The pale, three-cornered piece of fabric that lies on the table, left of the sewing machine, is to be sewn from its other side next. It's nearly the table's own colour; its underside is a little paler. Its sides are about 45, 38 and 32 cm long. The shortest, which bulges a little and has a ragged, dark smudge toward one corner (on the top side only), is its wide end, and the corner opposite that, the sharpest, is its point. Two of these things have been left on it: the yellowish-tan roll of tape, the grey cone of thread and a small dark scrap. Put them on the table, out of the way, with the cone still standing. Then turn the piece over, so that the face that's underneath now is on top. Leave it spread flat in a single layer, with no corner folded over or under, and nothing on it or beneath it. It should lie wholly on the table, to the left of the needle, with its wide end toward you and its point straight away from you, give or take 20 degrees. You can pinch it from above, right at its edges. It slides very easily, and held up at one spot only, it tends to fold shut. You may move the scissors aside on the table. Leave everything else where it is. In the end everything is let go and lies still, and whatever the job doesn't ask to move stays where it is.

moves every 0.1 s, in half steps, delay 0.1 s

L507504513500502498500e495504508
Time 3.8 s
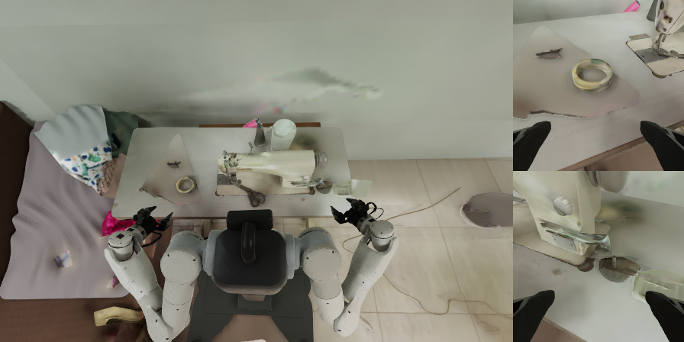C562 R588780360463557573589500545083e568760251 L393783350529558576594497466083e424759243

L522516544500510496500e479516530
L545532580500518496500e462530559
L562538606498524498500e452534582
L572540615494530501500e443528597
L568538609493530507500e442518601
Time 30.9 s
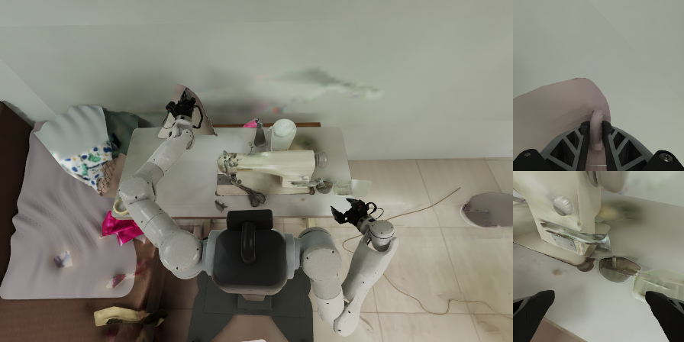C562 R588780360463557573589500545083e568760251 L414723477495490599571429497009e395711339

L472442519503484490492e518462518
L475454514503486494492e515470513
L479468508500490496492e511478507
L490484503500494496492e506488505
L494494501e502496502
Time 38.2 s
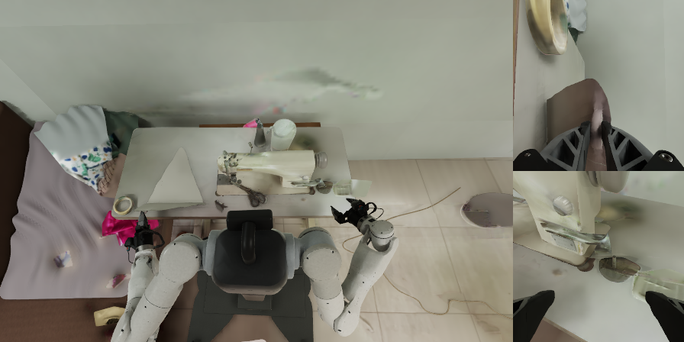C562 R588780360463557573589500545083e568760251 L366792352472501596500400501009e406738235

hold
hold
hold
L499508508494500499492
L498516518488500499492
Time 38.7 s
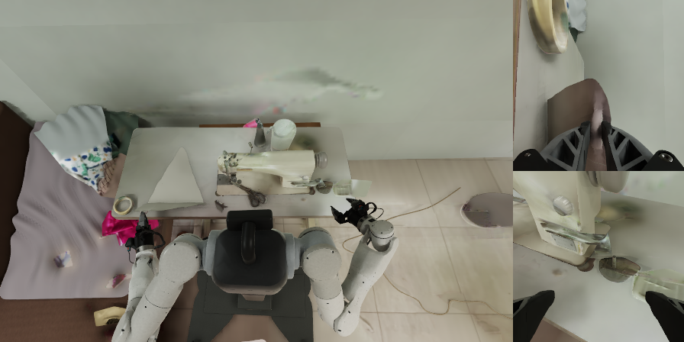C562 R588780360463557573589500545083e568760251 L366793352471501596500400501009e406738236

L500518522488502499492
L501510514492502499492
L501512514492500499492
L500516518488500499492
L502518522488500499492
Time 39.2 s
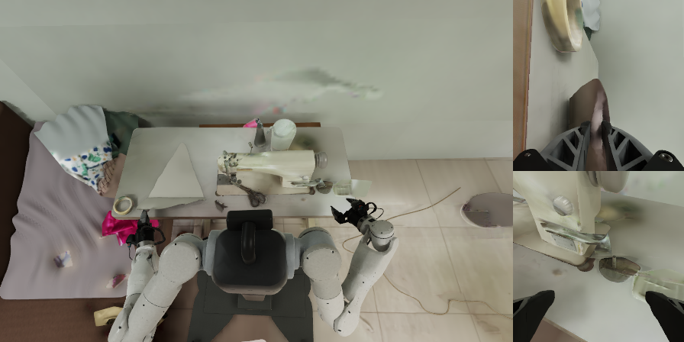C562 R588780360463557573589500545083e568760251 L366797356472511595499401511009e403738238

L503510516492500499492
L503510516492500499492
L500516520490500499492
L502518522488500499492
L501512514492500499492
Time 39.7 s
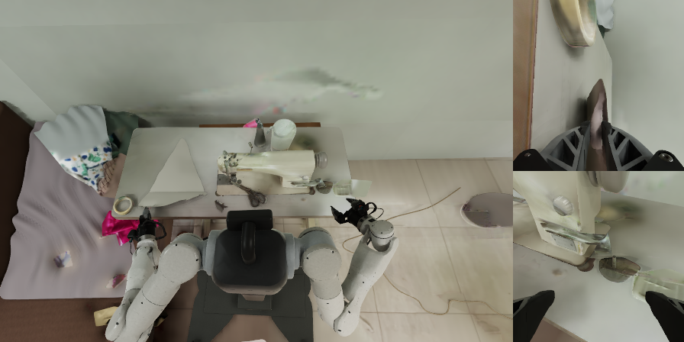C562 R588780360463557573589500545083e568760251 L366802361472521594499402521009e400738240

L503510514492502499492
L500518518488500499492
L500518522488500499492
L503510516492500499492
L501502506498500500514
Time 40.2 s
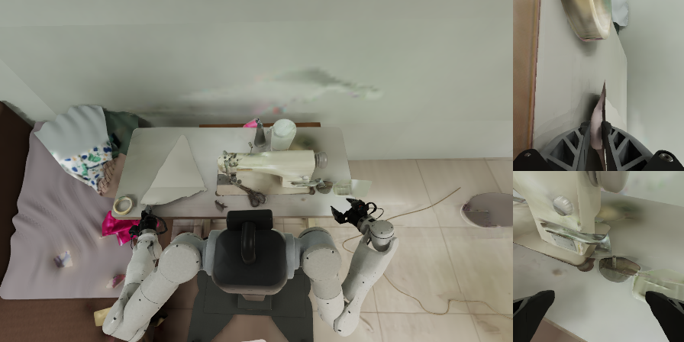C562 R588780360463557573589500545083e568760251 L366806365472530591498405530009e397739244

L502500500500500498514
L502500500500500498511
hold
hold
hold
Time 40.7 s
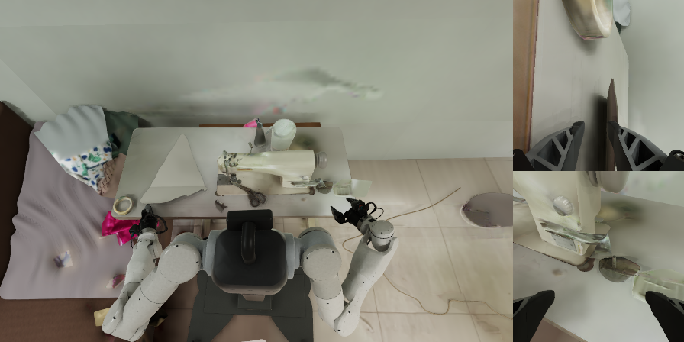C562 R588780360463557573589500545083e568760251 L366806365472530591497405531022e397738244

hold
L503496490
L506492478
L506490474
L506490478
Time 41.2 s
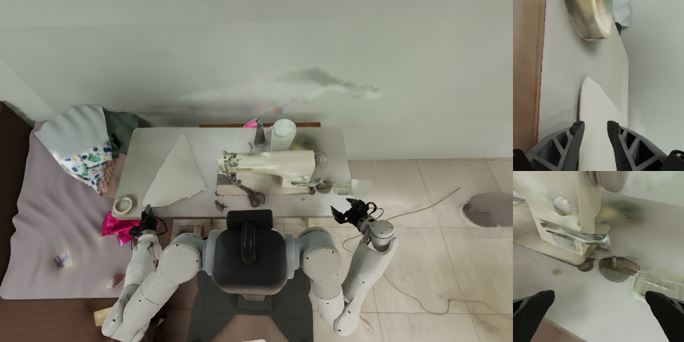C562 R588780360463557573589500545083e568760251 L367805363472531591497405531022e398737242

L506484482500500502533
L506480482500500502533
L506478482500500500520
L505482484
L505480484
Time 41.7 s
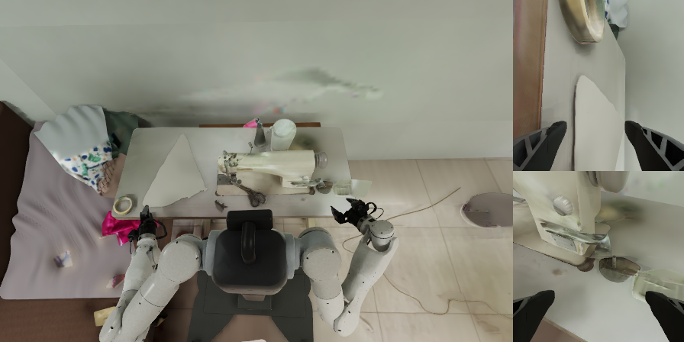C562 R588780360463557573589500545083e568760251 L368801358472530591497405531054e400732238

L505478484
L505476484
L505480486
L503490492
hold
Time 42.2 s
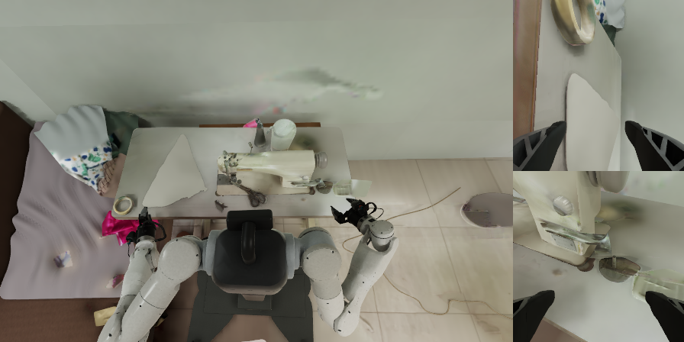C562 R588780360463557573589500545083e568760251 L369796354472530591497405531055e402728234

hold
hold
hold
hold
hold
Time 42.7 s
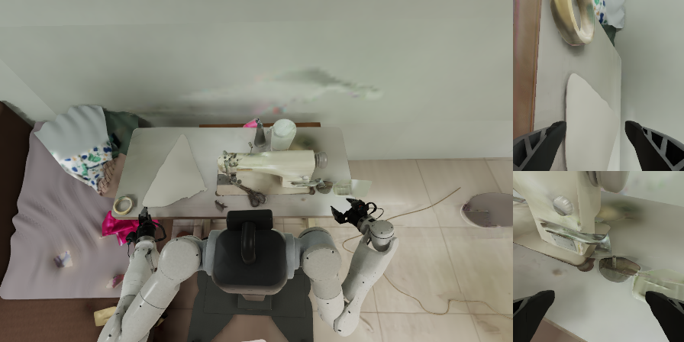C562 R588780360463557573589500545083e568760251 L369795354472530591497405531055e402728234

hold
hold
hold
hold
hold
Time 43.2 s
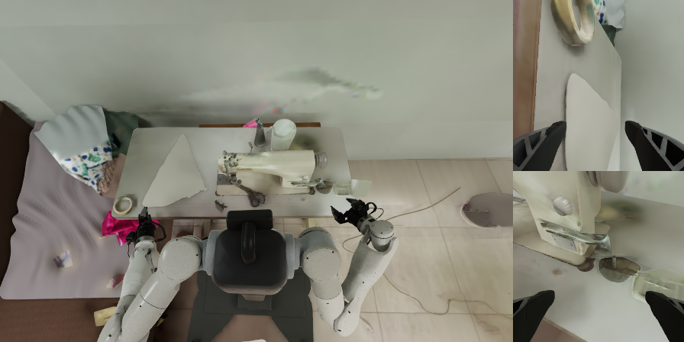C562 R588780360463557573589500545083e568760251 L369795354472530591497405531055e402728234

hold
hold
hold
hold
hold
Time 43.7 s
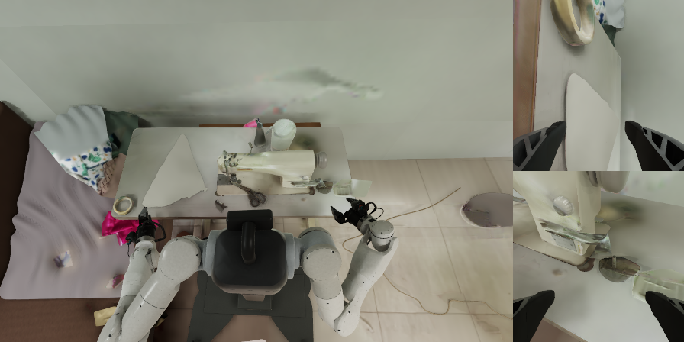C562 R588780360463557573589500545083e568760251 L369795354472530591497405531055e402728234

done
